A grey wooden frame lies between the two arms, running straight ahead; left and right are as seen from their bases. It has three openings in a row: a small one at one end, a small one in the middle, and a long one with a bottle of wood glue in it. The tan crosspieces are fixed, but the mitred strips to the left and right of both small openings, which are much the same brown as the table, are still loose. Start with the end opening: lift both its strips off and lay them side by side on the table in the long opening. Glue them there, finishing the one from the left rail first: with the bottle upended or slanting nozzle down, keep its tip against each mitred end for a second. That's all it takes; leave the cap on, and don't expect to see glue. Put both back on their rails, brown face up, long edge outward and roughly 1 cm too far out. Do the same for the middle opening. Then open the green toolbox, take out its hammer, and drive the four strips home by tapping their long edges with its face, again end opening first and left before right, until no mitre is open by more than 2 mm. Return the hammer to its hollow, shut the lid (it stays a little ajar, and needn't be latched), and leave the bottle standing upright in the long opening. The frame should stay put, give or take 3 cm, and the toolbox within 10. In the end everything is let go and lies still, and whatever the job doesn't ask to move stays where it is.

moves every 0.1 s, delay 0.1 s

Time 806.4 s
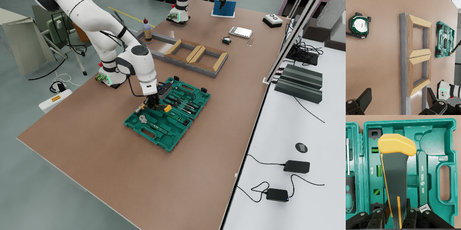C554 R473688397509599490446496416030e383559454 L598654651461560430471420447090e527539711

R506521497501500503490
R507523492506500510490
R512528490509501515490
R511531490511501516490
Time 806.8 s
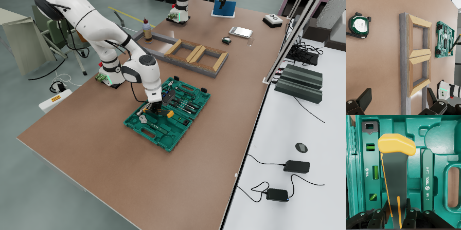C554 R475698396496600498446496416030e389567444 L598654651461560430471420447090e527539711

R508528490508501513490
R503519493506501510490
R502515495504500509490
R502511497504500507490
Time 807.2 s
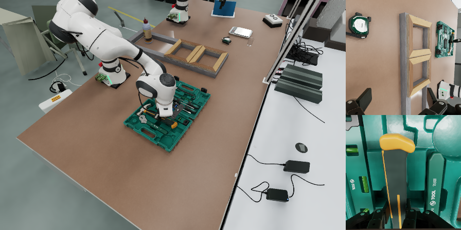C554 R477708394481598509446497416030e398579430 L598654651461560430471420447090e527539711

R502510498503500505490
R501507498502500504490
R500507498502500504490
R500503498
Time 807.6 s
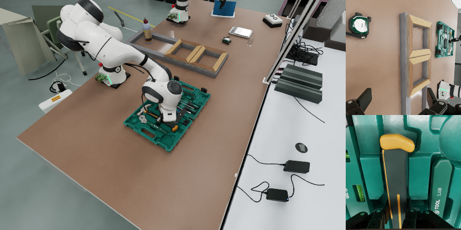C554 R478712394474596513446497416030e402585427 L598654651461560430471420447090e527539711

hold
hold
hold
hold
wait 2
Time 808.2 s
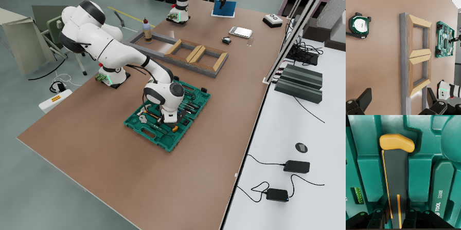C554 R478712393473595513446497416030e403586426 L598654651461560430471420447090e527539711

hold
hold
R499499500500500500514
R499499500500500500514
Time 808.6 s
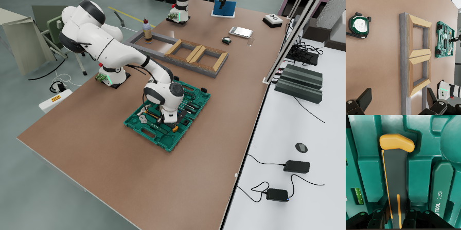C554 R478712393474596513446497416030e403586427 L598654651461560430471420447090e527539711

R499498500500500500514
R500499502500500500508
R501486504
R501471502
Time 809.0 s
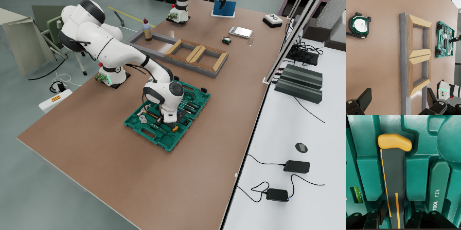C554 R478711393474596513446497416044e403583429 L598654651461560430471420447090e527539711

R507454511497500501512
R513452523494499502512
R525472542488498503510
R531490550485498503500e525475534
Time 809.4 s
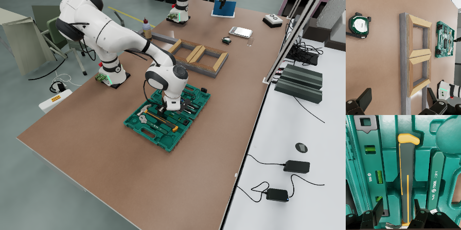C554 R484692401471596504447487416056e405574437 L598654651461560430471420447090e527539711

R535503553483497502500e531483531
R534500549483497503500
R533497547483498503500
R533499548484498503500
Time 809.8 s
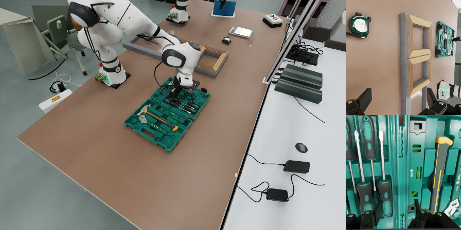C554 R498692424468593480452466419056e418569449 L598654651461560430471420447090e527539711

R534499548483498503500
R535499547483498503500
R536499547484498503500
R536499548484498503500e547520527
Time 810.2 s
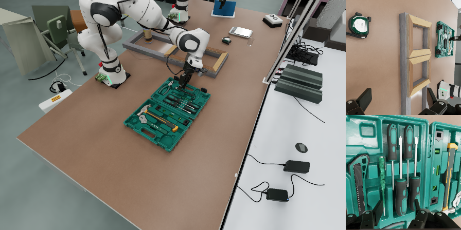C554 R513692445466584457457445428056e433573458 L598654651461560430471420447090e527539711

R536498547483498503500e548524533
R537497549483498503500
R532513542486498503500
R528529532489499502500
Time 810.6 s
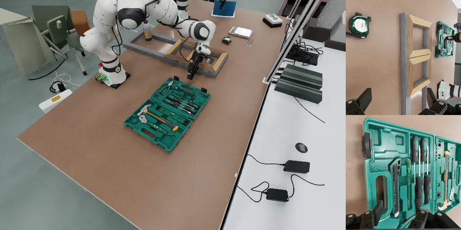C554 R526692466465570438462429441056e451583469 L598654651461560430471420447090e527539711

R517538515495500501500
R509533505
R503513497
R502503498
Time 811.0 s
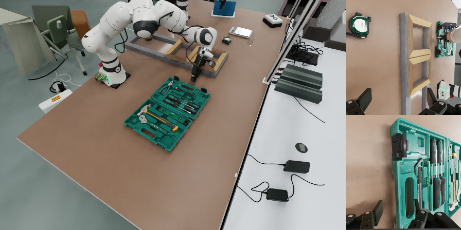C554 R531705470464567435463426444056e460594475 L598654651461560430471420447090e527539711

R501499502
hold
hold
hold
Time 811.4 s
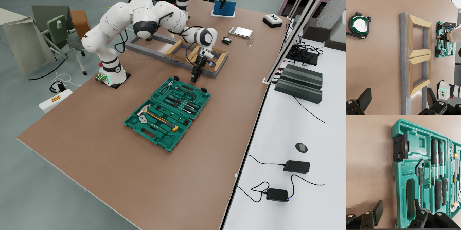C554 R531705470464567435463426444056e460595474 L598654651461560430471420447090e527539711

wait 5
R493506493
R486512486499499500500
R485513483
R489509486
R493503489
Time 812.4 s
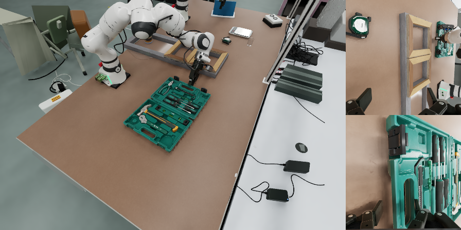C554 R526709465464566434463425445056e459594471 L598654651461560430471420447090e527539711

R493503490
R494499491501499499500
R496494493502499498500
R497481496503499497494
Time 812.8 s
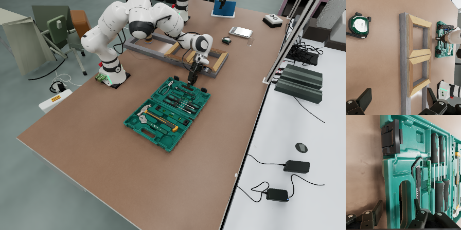C554 R524709462466567434463426444056e456590469 L598654651461560430471420447090e527539711

R498474498504499497494
R496457496505498495488
R493445491506498494493
R488436483509498492483
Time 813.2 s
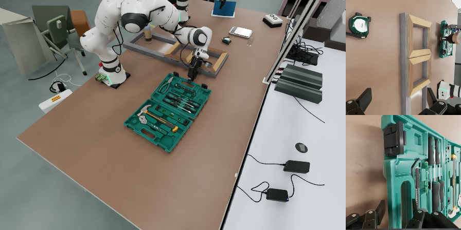C554 R524694462473575439459434437043e445578468 L598654651461560430471420447090e527539711

R483435476510499492489e435442512
R478439468511498491490e428445525
R473442462511498491500
R469450458513499489500
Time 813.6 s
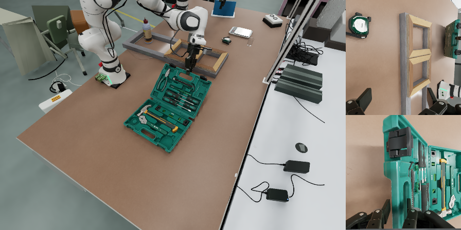C554 R519668452486586452452451427032e421559478 L598654651461560430471420447090e527539711

R467455455514499489500
R464462451515499488500
R464468451515499488500
R464478448516499487500
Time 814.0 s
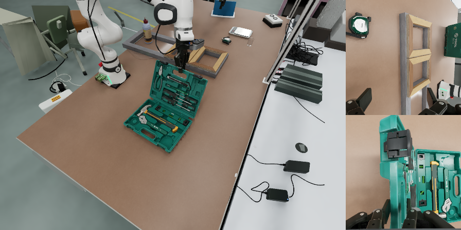C554 R505651432502596471446477419032e402550497 L598654651461560430471420447090e527539711

R463485446515499488500
R462493445516499487500
R463497446517500486500
R466505447520500485500
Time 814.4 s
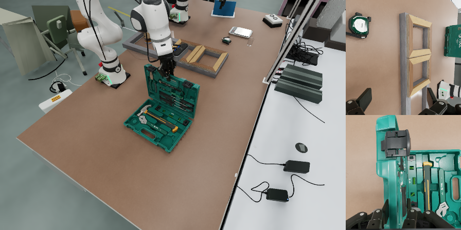C554 R489647410521598493444506417032e398550493 L598654651461560430471420447090e527539711

R466510445521499485500
R469519447521499484500
R470524449520500484500
R473531453520500484500
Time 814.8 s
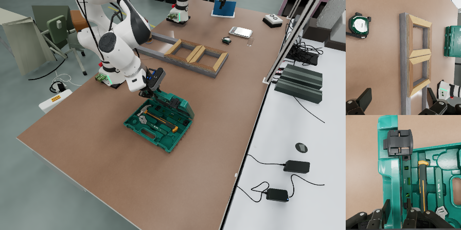C554 R474656388541589522449542425032e398554470 L598654651461560430471420447090e527539711

R475534456521500484500
R478541459521500484500
R480545462521500484500
R485546469520501484510
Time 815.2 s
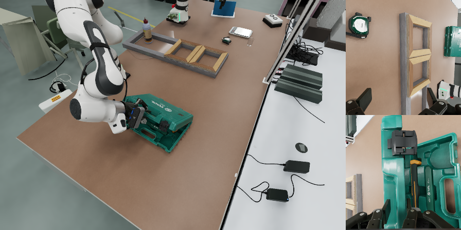C554 R463675372559567546461573444032e398572440 L598654651461560430471420447090e527539711

R488545474519501485510e494573440
R493537481514500489508e496564458
R496529486511499492500
R499517491507500494500
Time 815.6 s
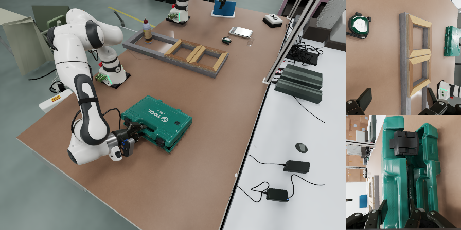C554 R459694365568544559474589463042e395597420 L598654651461560430471420447090e527539711

R500511493506501495500
R494502489504501496500
R487497484
R476485476
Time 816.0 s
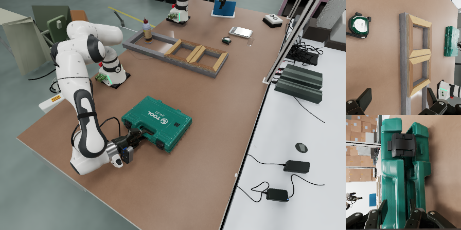C554 R457697361571536561479593469042e392608415 L598654651461560430471420447090e527539711

R469476472
R474469476
R481472482
R493486492
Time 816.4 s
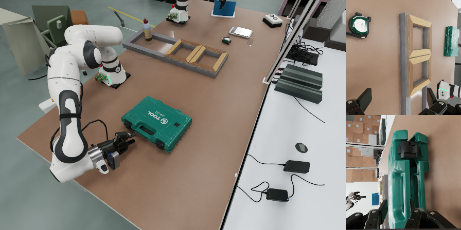C554 R446686352571536561479593469042e388613414 L598654651461560430471420447090e527539711

R499496496
R500502500
hold
hold
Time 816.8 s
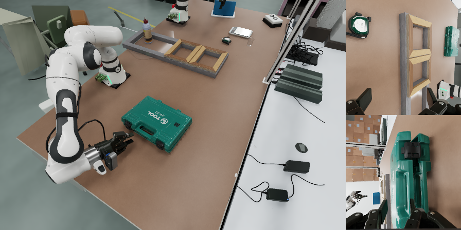C554 R445686352571536561479593469042e387614413 L598654651461560430471420447090e527539711

hold
hold
hold
hold
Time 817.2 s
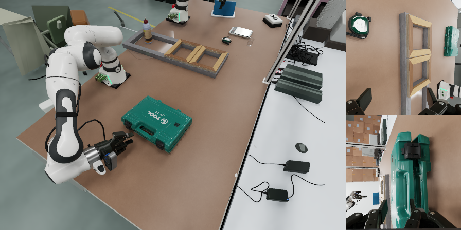C554 R445685352571536561479593469042e387614413 L598654651461560430471420447090e527539711

hold
hold
hold
hold
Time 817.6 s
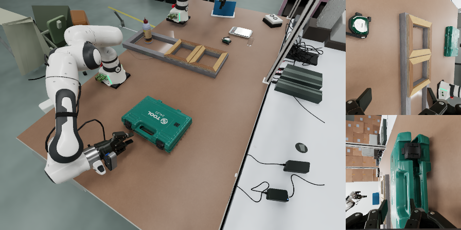C554 R445685352571537561479593468042e387614414 L598654651461560430471420447090e527539711

hold
hold
hold
hold
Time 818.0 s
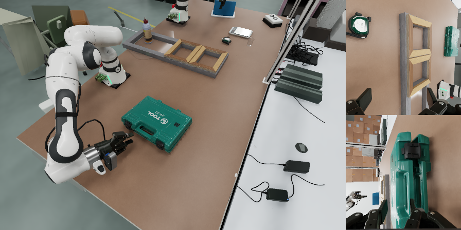C554 R445685352571537560479593468042e387614414 L598654651461560430471420447090e527539711

hold
hold
hold
hold
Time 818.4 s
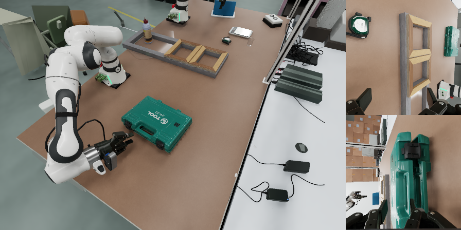C554 R445685352571537560479593468042e387614414 L598654651461560430471420447090e527539711

done
